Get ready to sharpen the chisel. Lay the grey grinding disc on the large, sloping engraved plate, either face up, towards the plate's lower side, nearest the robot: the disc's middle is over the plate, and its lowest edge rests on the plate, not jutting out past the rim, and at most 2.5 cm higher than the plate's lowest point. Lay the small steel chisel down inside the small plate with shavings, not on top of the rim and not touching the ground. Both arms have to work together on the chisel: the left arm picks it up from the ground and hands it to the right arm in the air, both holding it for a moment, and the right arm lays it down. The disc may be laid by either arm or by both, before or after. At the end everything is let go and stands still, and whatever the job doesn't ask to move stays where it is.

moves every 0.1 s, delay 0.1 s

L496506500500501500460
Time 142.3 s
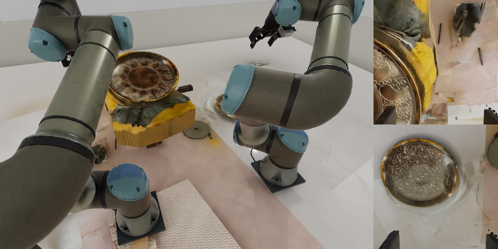C540 R577588490486588545405501467088 L409588434487588546405502469088

L492512500501501500460
L480528500501502500460
L471539501502503500460
L461553501502505500465
L458558501503506501475
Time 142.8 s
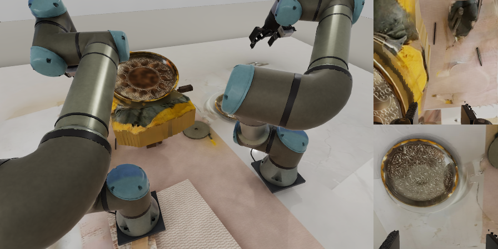C540 R577588490486588545405501467088 L400601435489587549404503473038

L459566500503506501484
L463568500503506501500
L473572501503505500500
L480574501503505500500
L491577501503505500500
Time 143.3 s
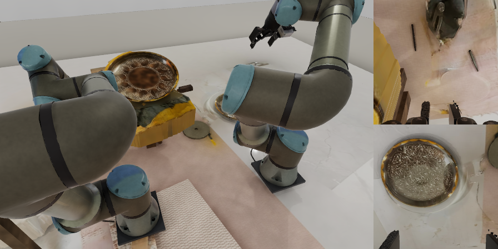C540 R577588490486588545405501467088 L385633435493584554402503482022

L496577501502505500500
L503577501502505500500
L505577501502504500500
L508574501502504500500
L508570502502504500500
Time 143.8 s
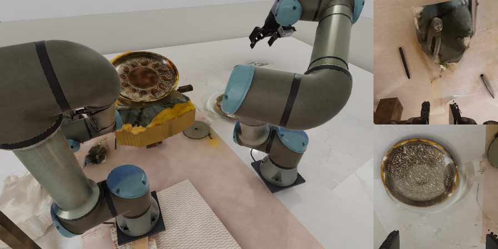C540 R577588490486588545405501467088 L385664436496582557401504488022

L507558502502504500500
L505548501502503500500
L503531500
L502522500
L501509500
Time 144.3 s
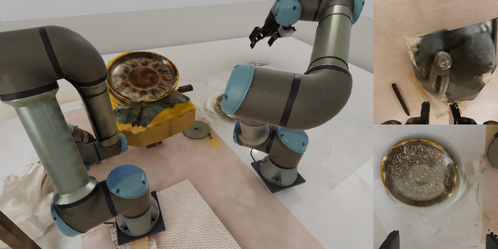C540 R577588490486588545405501467088 L387687437499580560400504493022

L501504500
hold
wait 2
L506503505500501500500
L512506509500502500500
L525512517500504500500
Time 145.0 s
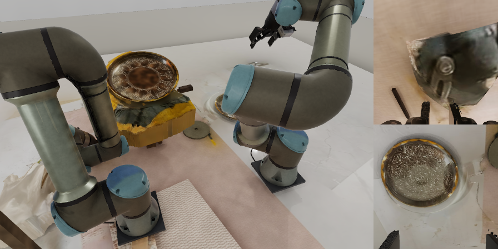C540 R577588490486588545405501467088 L389689437499580560400504494022

L534516522500505500500
L535520525500504500500
L530520523500503500500
L518518517
L511514512
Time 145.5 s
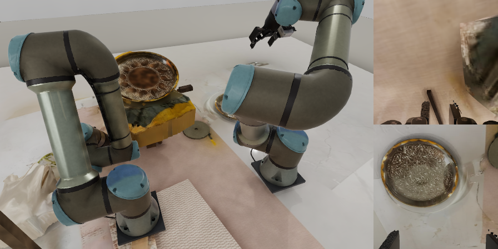C540 R577588490486588545405501467088 L403697448503580560400504500022

L503508505
L502503502
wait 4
L499502499
L499504499
L499505499
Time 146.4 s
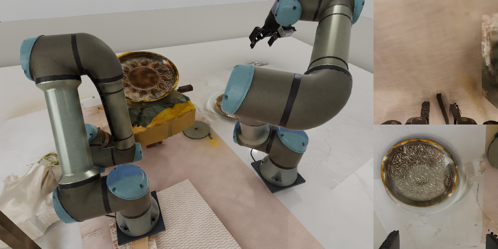C540 R577588490486588545405501467088 L404699449503580560400504500022

L499504499
L499502500500500500478
L499501500500500500478
L500500500500500500478
L500500500500500500493
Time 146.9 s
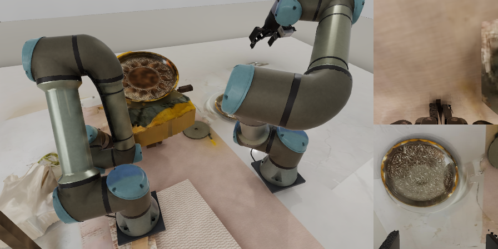C540 R577588490486588545405501467088 L403700449503580560400504500004

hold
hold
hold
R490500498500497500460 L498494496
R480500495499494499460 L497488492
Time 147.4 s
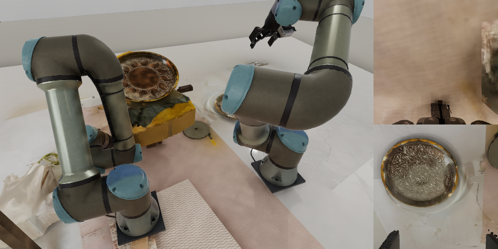C540 R577588490486588545406501467087 L403700449503580560400504500004

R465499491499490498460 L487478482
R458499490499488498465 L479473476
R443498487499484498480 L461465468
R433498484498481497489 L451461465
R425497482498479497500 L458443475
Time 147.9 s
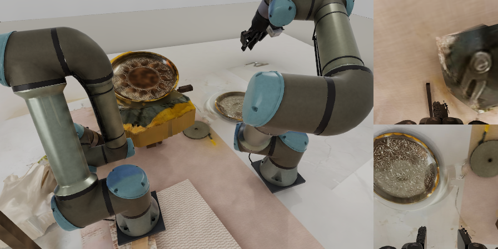C540 R555588485479589540415503447034 L391687437503580559400504500000

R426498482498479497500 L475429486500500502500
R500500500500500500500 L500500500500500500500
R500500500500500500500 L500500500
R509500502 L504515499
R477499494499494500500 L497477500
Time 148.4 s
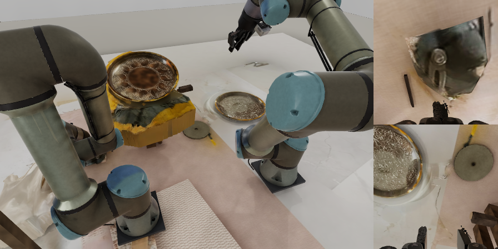C540 R541588482476590535423504436034 L386675434503580559400504500000

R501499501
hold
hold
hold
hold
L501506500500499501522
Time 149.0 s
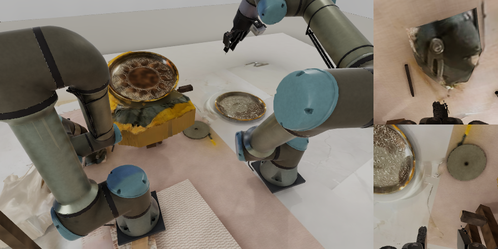C540 R541587482476590535423504437034 L386675434503581559400504500000

L501513500500498502522
L506529504500496503522
L511540507500495503510
L523541514500497502500
L530533520
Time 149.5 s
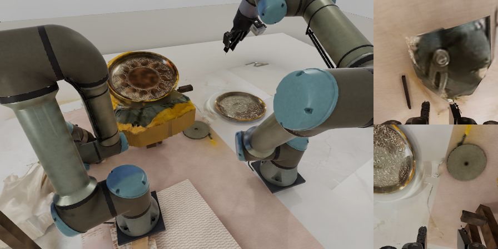C540 R541587482476590535423504437034 L389688436497580560400500494022

L530525522
L525523519
L515518513
L509514509
L503507504
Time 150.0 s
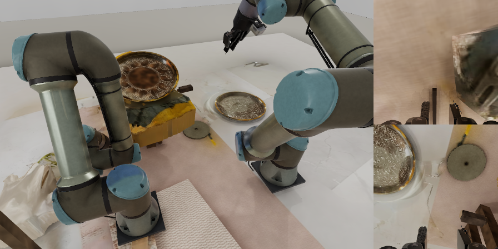C540 R541587482476590535423504437034 L399697444497580560400500495022

L502503501
hold
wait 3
L501503503500499500500
L501505506
L501507506
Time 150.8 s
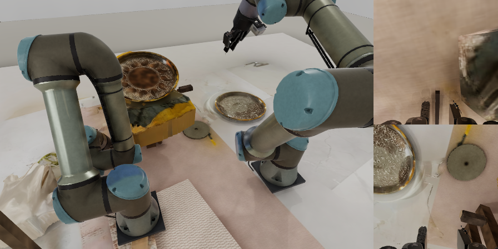C540 R541587482476590535423504437034 L400698445496580560400500494022

L501506505
L501506502
L500505501
L500503500500500500478
L500501500500500500478
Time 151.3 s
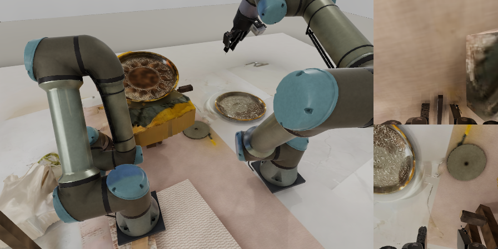C540 R541587482476590535423504437034 L400701447496580560400500494022

L500500500500500500478
L500500500499500500493
hold
hold
hold
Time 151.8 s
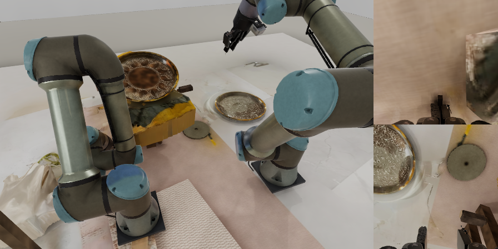C540 R541587482476590535423504437034 L400701446496581559400500494004

hold
R493500498500498499500 L498494497
R486500496500496499500 L497487494
R477500494500493499500 L488476485
R473499494500492499500 L480471478
R461499491499489498500 L465460472
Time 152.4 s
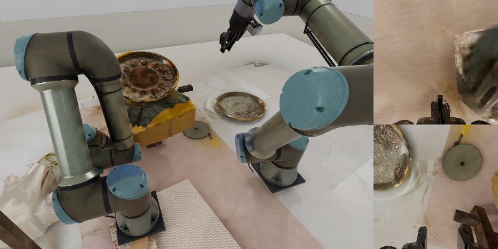C540 R536587480475591533426504432034 L398695443496581559400500494004

R452499488499487498500 L458453470
R444499485498484498500 L466436480501501500496
R442499485499484498500 L482426490
R440499485499483497500 L493417499501502501496
R440499485499483497500 L494418499501502501496
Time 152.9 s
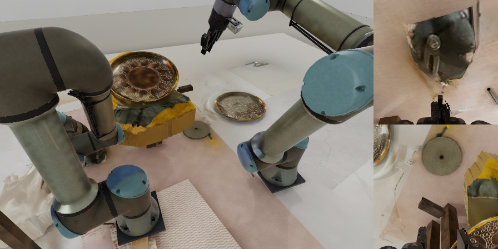C540 R510587474471592525446505416034 L385666434497581559400500495004

R440498485498483497500 L496418500501506500496
R441499485498483497500 L499419500500508500496
R441500484498483497500 L504419502500516500496
R441500484499483497500 L509419504500521500496
R441499484498483497500 L515421507501530500496
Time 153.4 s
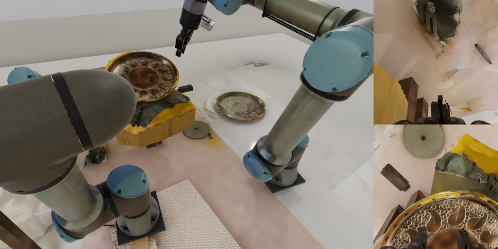C540 R486586468470594515468505405034 L385632435506581559400500510004

R441499485498483497500 L519423509501535500496
R441499485498483498500 L525431511501539500496
R440500484499483498500 L528437513500540500496
R442499484499484498500 L536451518500540500496
R444499485499484497500 L541460522500541500496
